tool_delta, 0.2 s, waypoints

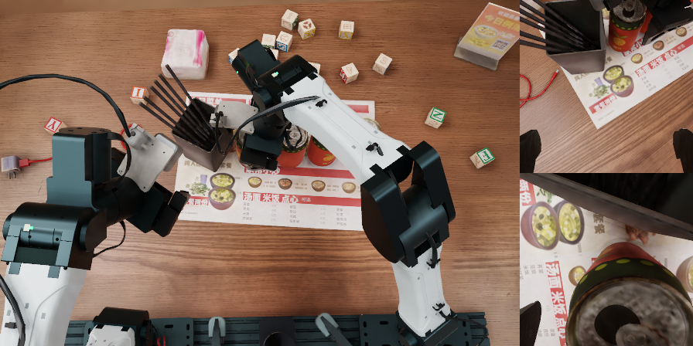R -4 792 324, -24 97 -3, 16 7 98, 92. L -153 656 204, 33 82 47, 82 0 -57, 92. Camera 888, 0 95 32, 100 0 0

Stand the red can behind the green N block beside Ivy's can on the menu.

R479495425492509504501 L500500500500500500501
